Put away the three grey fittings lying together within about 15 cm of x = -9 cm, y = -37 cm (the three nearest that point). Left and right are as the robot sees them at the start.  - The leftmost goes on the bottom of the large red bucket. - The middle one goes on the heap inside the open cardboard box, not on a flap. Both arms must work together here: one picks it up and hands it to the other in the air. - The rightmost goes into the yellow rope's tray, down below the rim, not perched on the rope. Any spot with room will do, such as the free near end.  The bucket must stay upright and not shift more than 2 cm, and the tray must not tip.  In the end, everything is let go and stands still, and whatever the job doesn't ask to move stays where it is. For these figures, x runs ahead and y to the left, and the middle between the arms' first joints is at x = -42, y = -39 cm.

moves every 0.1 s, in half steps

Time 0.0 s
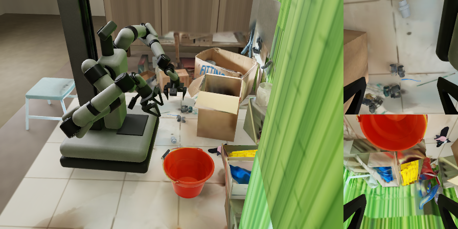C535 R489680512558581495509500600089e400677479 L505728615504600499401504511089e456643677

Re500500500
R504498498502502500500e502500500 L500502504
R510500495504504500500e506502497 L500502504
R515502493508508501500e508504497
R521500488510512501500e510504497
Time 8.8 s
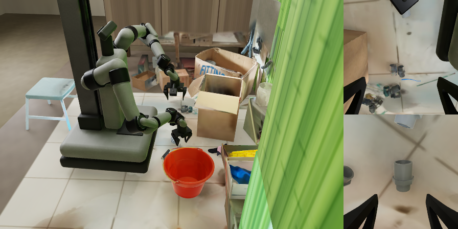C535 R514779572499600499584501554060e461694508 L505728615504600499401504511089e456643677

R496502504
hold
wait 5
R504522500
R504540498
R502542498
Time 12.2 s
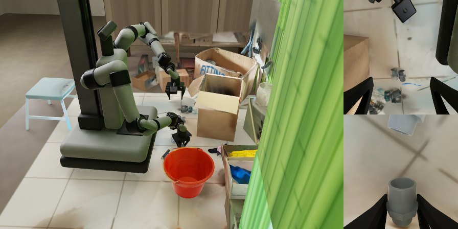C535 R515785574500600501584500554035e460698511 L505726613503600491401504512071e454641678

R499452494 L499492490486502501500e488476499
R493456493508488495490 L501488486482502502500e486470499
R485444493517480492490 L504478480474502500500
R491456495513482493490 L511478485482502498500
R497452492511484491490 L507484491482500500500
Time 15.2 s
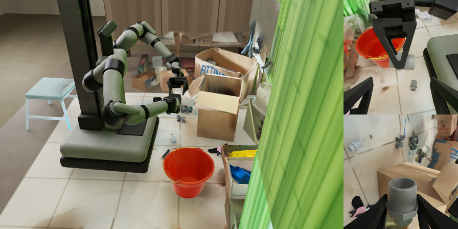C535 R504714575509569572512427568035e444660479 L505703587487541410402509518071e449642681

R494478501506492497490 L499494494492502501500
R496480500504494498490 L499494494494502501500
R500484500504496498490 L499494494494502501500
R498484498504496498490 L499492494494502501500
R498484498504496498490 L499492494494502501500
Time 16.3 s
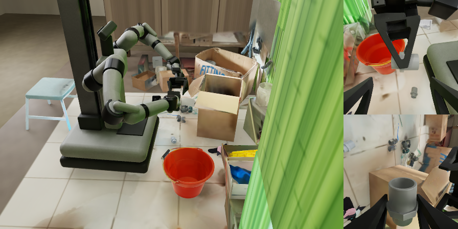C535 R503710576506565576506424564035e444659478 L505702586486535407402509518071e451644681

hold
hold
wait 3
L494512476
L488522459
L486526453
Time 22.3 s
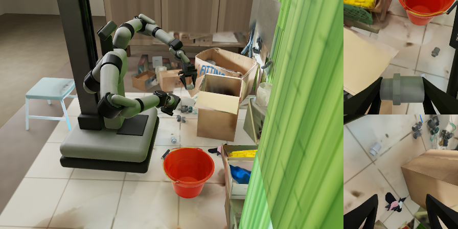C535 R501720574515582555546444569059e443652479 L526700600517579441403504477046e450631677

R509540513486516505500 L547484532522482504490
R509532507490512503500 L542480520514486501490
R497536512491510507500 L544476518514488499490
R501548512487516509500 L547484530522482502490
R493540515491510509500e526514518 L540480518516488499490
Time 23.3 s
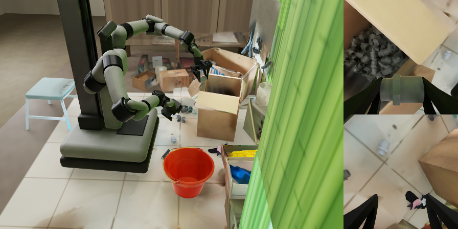C535 R503736580519591538568460562060e454662487 L547695617526594479413513452046e464631668

R494562519485518513500 L555490533528478503490
R494560523487518513500 L548496520526480504490
R498556520487518511500 L546516518521482506490
R494558521487518513500 L544536522515482509490
R495538512491510509500 L525526512507490507490
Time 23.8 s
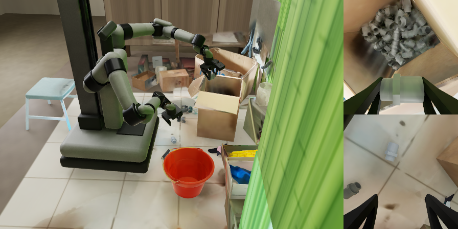C535 R503750585514596526581474553060e462673496 L560698627524597504423521439046e476633657

R497530510492508505500 L516536501499496508490e518504472
R497534506491512507500 L519556506495494510490e522516474
R497542508491512509500 L525566512495492509490
R493528509495506507500 L514542499497498506490
R495528507493508507500 L509546491495500507490
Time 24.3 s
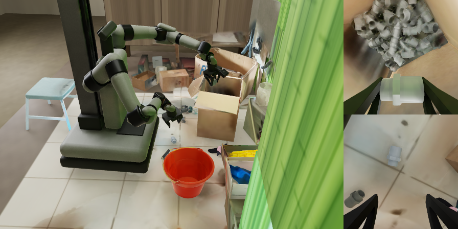C535 R503756588512597520586480547060e464679502 L564710631518598504426516435046e481638651

R498534504491512507500 L514554495494498505490
R495542509491512509500 L512574501493494509490
R493528507495506507500 L506552497495496507490
R495528507492508505500 L507546489494498505490
R499534506491512507500 L513554489494498503490
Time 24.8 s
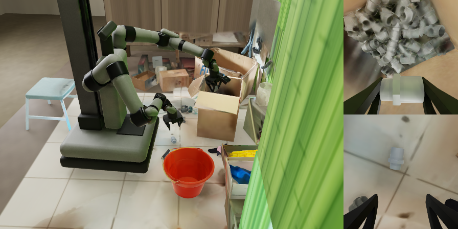C535 R503763589509599513591487539060e466684508 L567722633514599503429512431046e484645648

R495542510491512509500 L511574493495498507490
R495526507495506507500 L501556494495498507490
R497524506495508507500 L503550486494500503490
R499532506491512507500 L511554487
R497538508491512509500 L507568489
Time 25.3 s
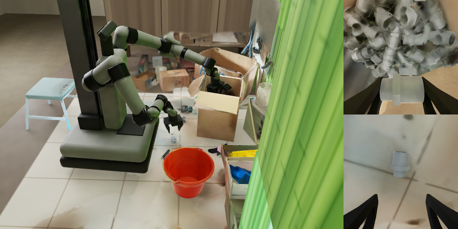C535 R503771591504600506595494531060e468689516 L569737634511599502430509430046e487653643

R499524508494508505500 L497554492
R498520504494506505500 L503540490
R500520502494508505500 L509530489
R500520502494508505500 L507532487
R500514502496506504500 L501534490
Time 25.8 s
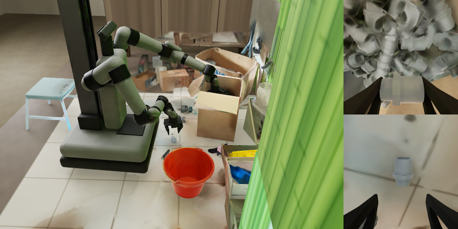C535 R502776593501600503596498526060e468692521 L569748634511599502430509429046e489659639

R502510502496504502500 L503524490
R504510500 L503518490
R502510500498504502500 L503514490
R500510498 L503512492
R502508498496504502500 L503512492
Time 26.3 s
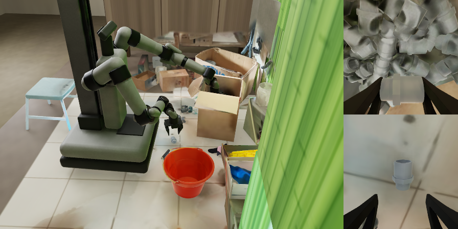C535 R502778593500600501597500524060e468693523 L569752634511599501430509430046e489662638

R502508498 L505512491
R502506500 L503514490
R500506500498502502500 L501510490
R500504496 L503504490
L503500492
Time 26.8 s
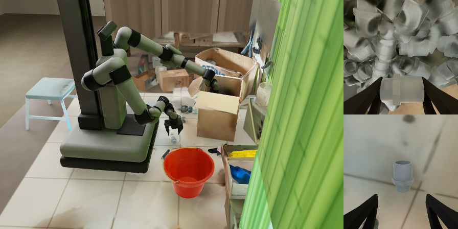C535 R502779594499600500597501523060e468694525 L569754634511599502430509430046e489663636

L503500492
L503500492
L503500492
L503500490
L503498492
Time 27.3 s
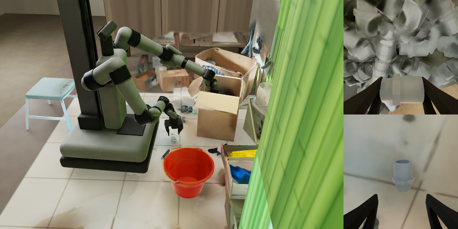C535 R502779593499600500597501523060e468694525 L569754633511599502430509430046e489663636

L503500492
L503500492
L503500492
L503500490
L503500490
L501500494
L500500496
L500500496
hold
L500504498
L500510498
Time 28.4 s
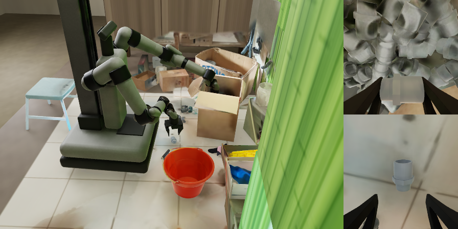C535 R502779593499600500597501522060e468694525 L570754633511599501429509430046e489663636

L500514496
L500512496
L501510492
L501510494
L499512494
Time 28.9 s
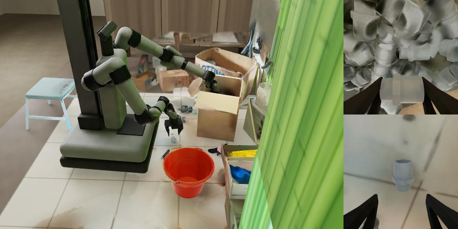C535 R502779593499600500597501522060e468694525 L570756633511599501430509430046e490665635

L499512494
L499512494
L501510494
L499512494
L499512494
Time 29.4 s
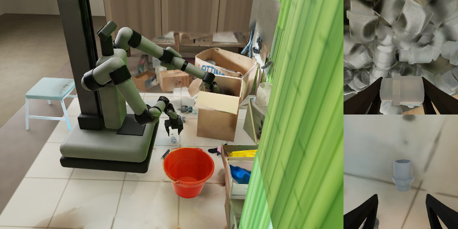C535 R502779593499600500597501522060e468694525 L570758633512599501430510430046e490666633

L497514494
L495518494
L500500500500500500490
L500500500
hold
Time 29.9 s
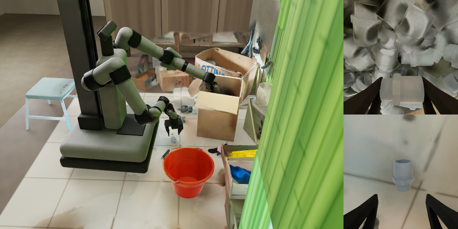C535 R502779593499600500597501522060e468694525 L571758633513599502430510430046e490666632

hold
L498502498498500500514
L498502498498500500514
L498502498500500500513
hold
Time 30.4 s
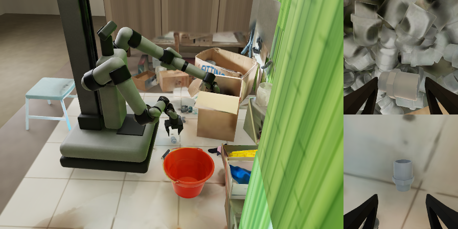C535 R502779593499600500597501522060e468694525 L571758633513599501430510429058e490666632

hold
hold
hold
hold
hold
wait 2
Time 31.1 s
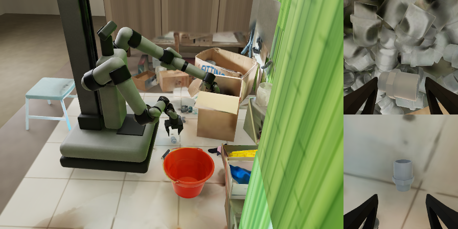C535 R502779593499600500597501522060e468694525 L571758633513599502430510430059e490665633

R502520502 L498472500
R502542500500498500500 L496442498
R500548502 L498428502
R498534504 L503420512
R503524508502496498500 L501418516
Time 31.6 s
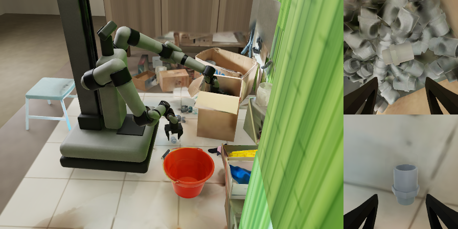C535 R502787592498600499597503523060e466698527 L569746631512599500429508430059e488659640

R505520510 L503424514
R505522506 L501422510
R503522506 L495422507
R503520506 L497426506
R503510506502498498460 L495424507
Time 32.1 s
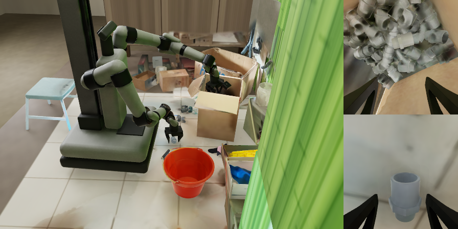C535 R502793592497600498597503523053e465700529 L568729632513599502429510430059e486649646

R503502506504498498460 L490422503500500498500
R505498508504498498460 L490426503500502496500
R505498506502498498466 L490424505
R503498506502498498466 L484428505502500496500
R502498504502498498466 L486430503500502496500
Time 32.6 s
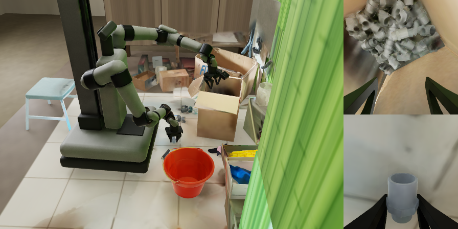C535 R502793593498600499597502523035e465700530 L564712631515599500428511432059e481639651

R502498504 L495452507
R502498504 L495462509502500498500
L492466503
L492464499500500498500
R500498504 L496464500
